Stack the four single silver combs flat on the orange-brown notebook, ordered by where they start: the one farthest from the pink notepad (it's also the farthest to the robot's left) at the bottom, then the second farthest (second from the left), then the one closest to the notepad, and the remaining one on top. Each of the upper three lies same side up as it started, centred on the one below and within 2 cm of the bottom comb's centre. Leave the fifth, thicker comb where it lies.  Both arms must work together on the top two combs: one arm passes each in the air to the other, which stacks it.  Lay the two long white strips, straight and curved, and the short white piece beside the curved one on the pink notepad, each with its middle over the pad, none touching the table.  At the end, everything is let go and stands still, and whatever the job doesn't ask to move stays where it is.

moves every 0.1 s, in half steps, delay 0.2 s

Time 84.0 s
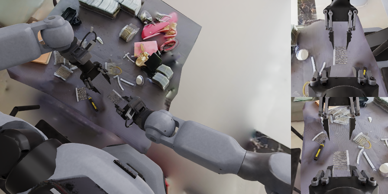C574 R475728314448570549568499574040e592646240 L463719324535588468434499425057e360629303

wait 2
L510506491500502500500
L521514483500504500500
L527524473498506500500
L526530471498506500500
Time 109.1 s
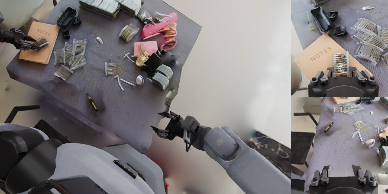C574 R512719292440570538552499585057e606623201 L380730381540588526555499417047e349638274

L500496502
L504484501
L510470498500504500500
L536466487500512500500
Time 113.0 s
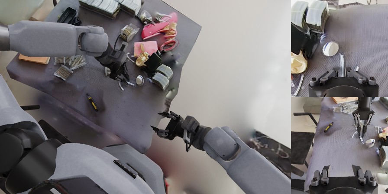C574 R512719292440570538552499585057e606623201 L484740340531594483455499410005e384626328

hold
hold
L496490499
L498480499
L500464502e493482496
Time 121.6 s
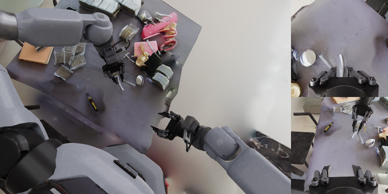C574 R512719292440570538552499585057e606623201 L475739337513594467408500461024e391621332

L499504502500498500476
L499504502500498502476
L497504503500500502486
L499502502500500500492
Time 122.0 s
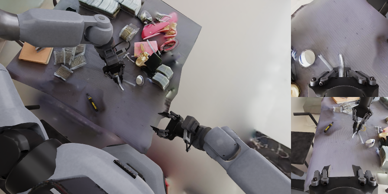C574 R512719292440570538552499585057e606623201 L475740337513594467408499460008e392621333

L499502502500500500492
L499502502500500500492
L499490502
L499480502
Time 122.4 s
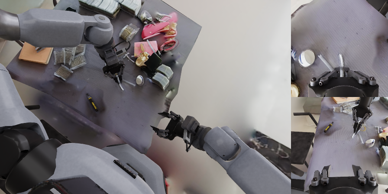C574 R512719292440570538552499585057e606623201 L475740337513593467408499461008e391621333

L500464502
L505456503
L507458503
L505466503
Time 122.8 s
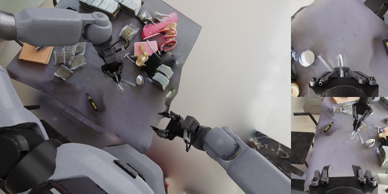C574 R512719292440570538552499585057e606623201 L474734337513593467408499461008e389620331

L502480501
L504492501
L502498501
L502498501
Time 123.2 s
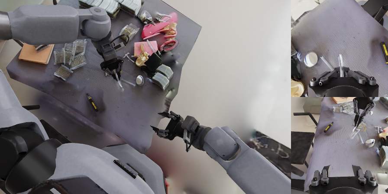C574 R512719292440570538552499585057e606623201 L475731337513594467408499461008e388619331

L502498501
L502498501
L502498501
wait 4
L505492513502498501492
L510484526505498503492
L525466554507496503492
L532454577509494504492
L548452602515490505492
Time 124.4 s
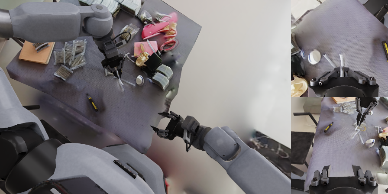C574 R512719292440570538552499585057e606623201 L478726344512595470409498459008e393617333

L560454609516490507492
L571470609516490507492
L579484609516488509492
L572512590514490509492
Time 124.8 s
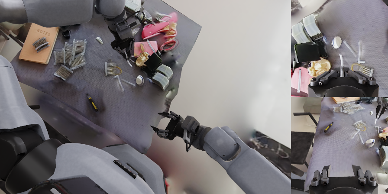C574 R512719292440570538552499585057e606623201 L489718363510598480412499453008e406614338

L568532579512492507492
L546552555508494506492
L534558539505494503492
L515556521
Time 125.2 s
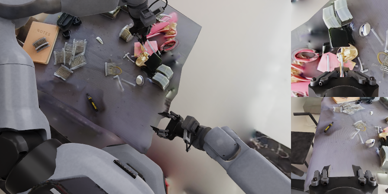C574 R512719292440570538552499585057e606623201 L504724379505599490414499448008e425615343

L504550509
L499538504
L498534500
L496520501
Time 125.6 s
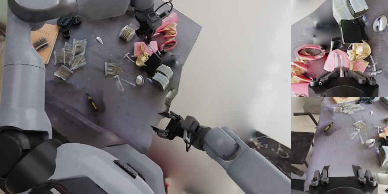C574 R512719292440570538552499585057e606623201 L506732381506599490415499447008e431619344

L494510499
L496504501
L496502501
L496502501
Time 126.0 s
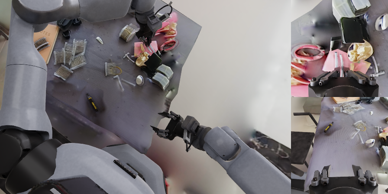C574 R512719292440570538552499585057e606623201 L506735381505599490415499447008e432620344

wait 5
L500502500502500501514
L500500500502500501509
L501498496500500500506
hold
L497478497
L495458495
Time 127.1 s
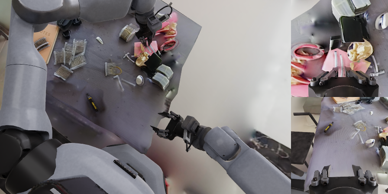C574 R512719292440570538552499585057e606623201 L506735381505599491415499447016e431619344

L487442487498492499500
L478438476495486497500
L466450467492472492500
L462464460489462488500
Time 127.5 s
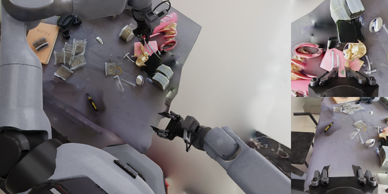C574 R512719292440570538552499585057e606623201 L502725379505599489418498442016e424616342

L453484456489454486500
L456492453488448484500
L453500447488446482500
L455500447489446480500
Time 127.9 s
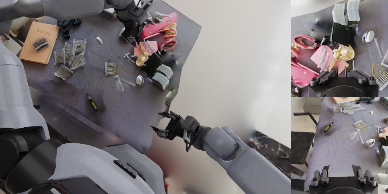C574 R512719292440570538552499585057e606623201 L492721372519597486443499418016e404616337

L454504445491448479500
L454510443494448481500
L454516435495448481500
L455520430497448480500
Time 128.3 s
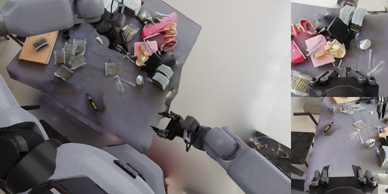C574 R512719292440570538552499585057e606623201 L481723364538592493482500402016e380622324

L453522429497448480500
L453524429499448480500
L458524434502454481500
L467522436501460485500
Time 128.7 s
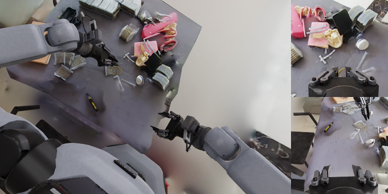C574 R512719292440570538552498585057e606623201 L470727354551585513523501403016e361628304

L479514454500472490500
L488508466501484494500
L496502482501492496500
L501502487
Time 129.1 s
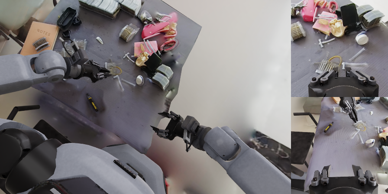C574 R512719292440570538552498585057e606623201 L464730346553581526544500410016e353630289

hold
hold
hold
L511510502498502500500
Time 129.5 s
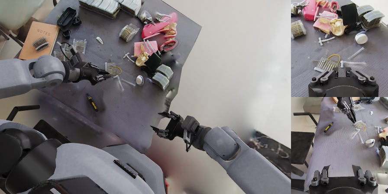C574 R512719292440570538552498585057e606623201 L464730344553580526545500411016e353630289

L520522506
L519532512
L517538510500502500500
L510536506
L501534504
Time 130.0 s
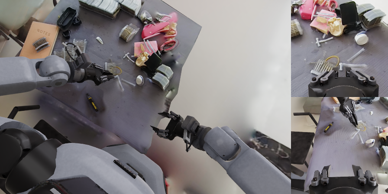C574 R512719292440570538552499585057e606623201 L469736346554580525544499410016e356629296

L498522500
L498510500
L496506499500500502483
L494506499500500502483
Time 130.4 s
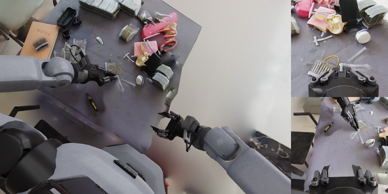C574 R512719292440570538552499585057e606623201 L470739346555580525543499410016e359628301

L496504499499502502492
L496504499
L496504499
L496504499
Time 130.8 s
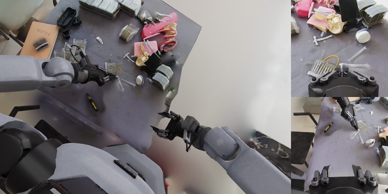C574 R512719292440570538552498585057e606623201 L470740346555580525543499410005e359628301

L496492501
L496482501
L500466502
L504452501
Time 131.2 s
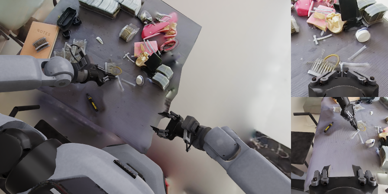C574 R512719292440570538552498585057e606623201 L468738346553581524543499410005e358629299

L505456503
L507464504
L505480503
L504490501
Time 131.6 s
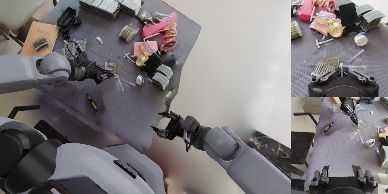C574 R512719292440570538552498585057e606623201 L468732346553581524543499410005e356629295

L502496500
L502496501
L502496501
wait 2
L504494507500504500496
L507490511500510502496
L512482532501524504496
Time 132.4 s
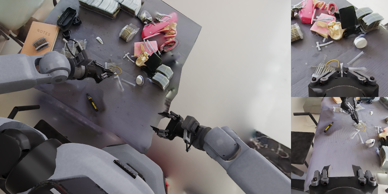C574 R512719292440570538552498585057e606623201 L469730345554581523541498409005e356630295

L518472543499534506496
L521462565502542508496
L529458569502550508496
L530460575502550510496
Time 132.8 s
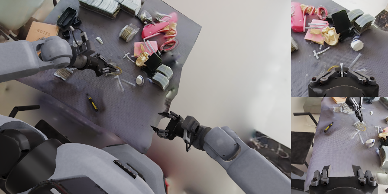C574 R512719292440570538552498585057e606623201 L474725350555583507517498401005e361628303

L531464573504550509496
L537474569504552509496
L540482565504552509496
L545492561506550509496
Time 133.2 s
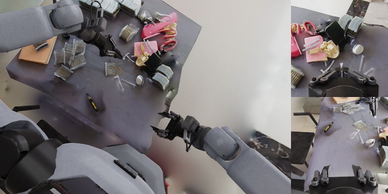C574 R512719292440570538552498585057e606623201 L481718362548587487476498403005e375624320

L547498559506550509496
L545508553506552509496
L543514554506550509496
L540528548506544509496
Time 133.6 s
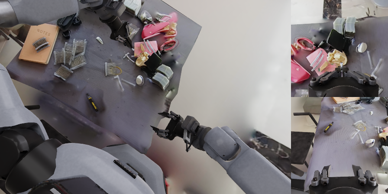C574 R512719292440570538552498585057e606623201 L493717372533590472436499423005e401620336

L540538546508540506496
L529550534505530505496
L523554528505522503496
L508550517503512503496
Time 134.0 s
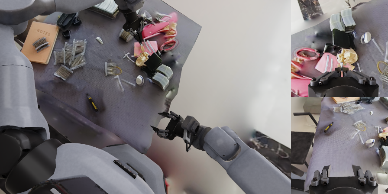C574 R512719292440570538552498585057e606623201 L501723378522592468419500442005e419622342

L504544509500506502496
L499536506
L497532503
L497518503e511498502
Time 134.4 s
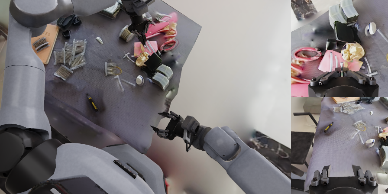C574 R512719292440570538552498585057e606623201 L502732380519592467415499448005e428626344

L496508501e508492500
L497500505
hold
hold
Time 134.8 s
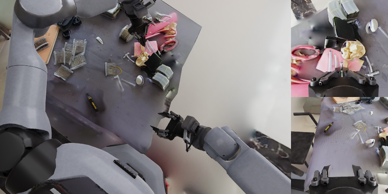C574 R512719292440570538552498585057e606623201 L502734380519593467415499447005e429627344

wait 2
L500500500500500500514
L500500500500500500509
L500500500500500500506
hold
L499484502
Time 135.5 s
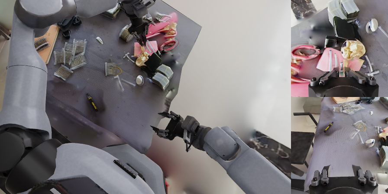C574 R512719292440570538552498585057e606623201 L502734381519593467415499447013e429626344

L499470504
L495452514500500500520
L490444517500500500520e495466497
L488440527502498500537e495464497
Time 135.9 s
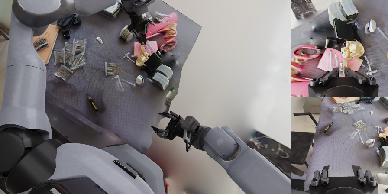C574 R512719292440570538552498585057e606623201 L501729381518593467415498448019e429624344

L479444534502498501527
L482456529502500500530
L485464524502500500518
L494480512500498500510
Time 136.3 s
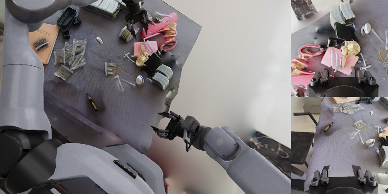C574 R512719292440570538552498585057e606623201 L498717387518593468415499448063e428619343

L501492506
hold
hold
hold
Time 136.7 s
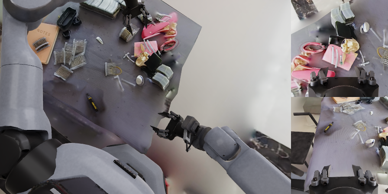C574 R512719292440570538552498585057e606623201 L497715388519593468415499447069e428618343

hold
hold
hold
hold
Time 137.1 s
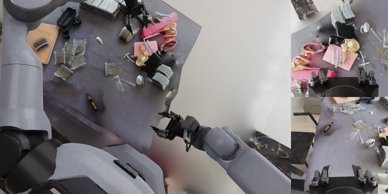C574 R512719292440570538552498585057e606623201 L497715388519593468415499447069e428618343

hold
hold
hold
hold
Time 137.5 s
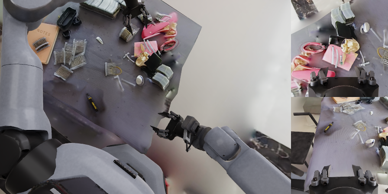C574 R512719292440570538552498585057e606623201 L497715388519593468415499447069e428618343

hold
hold
hold
hold
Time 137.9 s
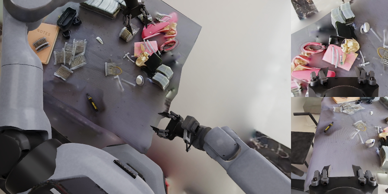C574 R512719292440570538552498585057e606623201 L497715388519593468415499447069e428618343

done
